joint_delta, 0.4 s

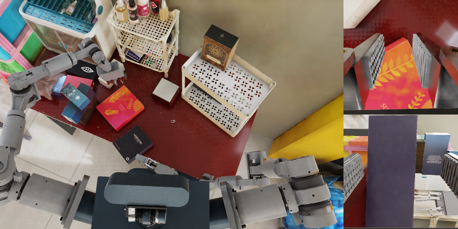R joints -79 106 10 -44 45 -47 -113, 188 117 41, 43 90 -10, 4 9 100, 74. L joints 20 72 -15 -55 102 -63 114, 558 239 94, 16 -5 -99, 29 -95 10, 28. Camera -40 -48 1334, 33 1 -94, 4 -100 0

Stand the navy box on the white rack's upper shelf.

R514553506603474461548502 L500500500500500500500502
